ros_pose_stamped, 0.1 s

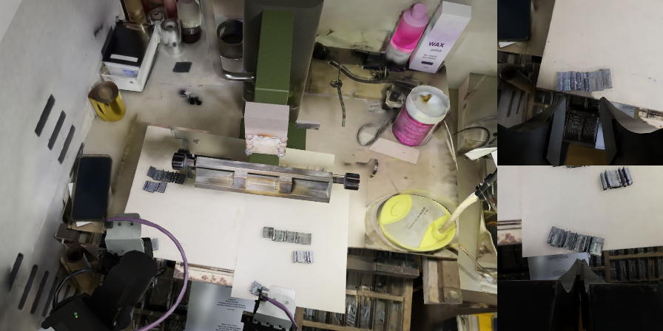R 126 -85 40, 85 -12 -51, -13 -99 0, 0. L 206 179 32, 80 11 -60, 12 -99 -2, 38. Camera 9 -44 901, 43 2 -90, 9 -100 2
right_pose: {position: {x: 0.1257, y: -0.0845, z: 0.0403}, orientation: {x: 0.866, y: -0.059, z: 0.496, w: 0.033}}
right_gripper: {position: 0.0000}
left_pose: {position: {x: 0.2058, y: 0.1791, z: 0.0317}, orientation: {x: -0.892, y: -0.051, z: -0.449, w: 0.035}}
left_gripper: {position: 0.0379}

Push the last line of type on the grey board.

left_pose: {position: {x: 0.2107, y: 0.1783, z: 0.0387}, orientation: {x: -0.883, y: -0.059, z: -0.465, w: 0.036}}
left_gripper: {position: 0.0385}
